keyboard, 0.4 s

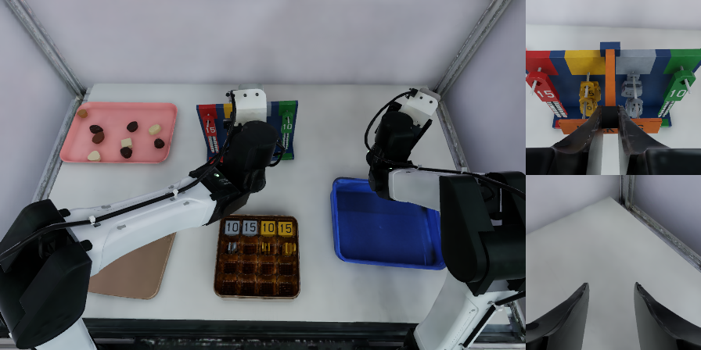R 351 598 488, 60 11 79, 80 0 -60, 37. L -33 528 423, -5 21 98, 100 -1 5, 12. Camera 737, 0 87 49, 100 0 0

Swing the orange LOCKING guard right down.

L> f12 s1 x3
